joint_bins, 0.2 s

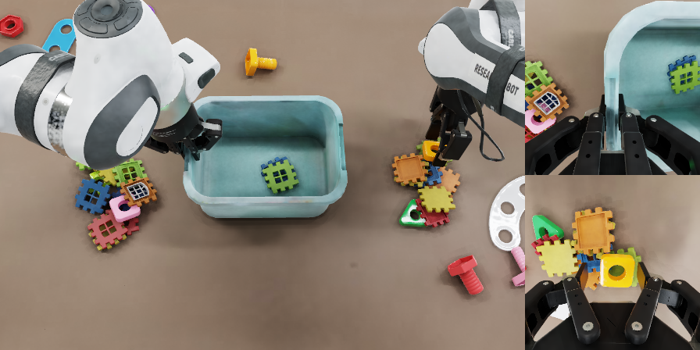R joints 5 25 4 -101 6 108 -82, 554 -290 31, -34 6 -94, 94 0 -34, 65. L joints -20 4 -12 -124 -7 131 -28, 489 130 101, 1 -12 -99, 7 -99 12, 14. Camera 150 0 856, 38 2 -93, 6 -100 1

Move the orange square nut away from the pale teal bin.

128 127 128 127 128 129 128 188 128 128 128 128 128 128 128 0
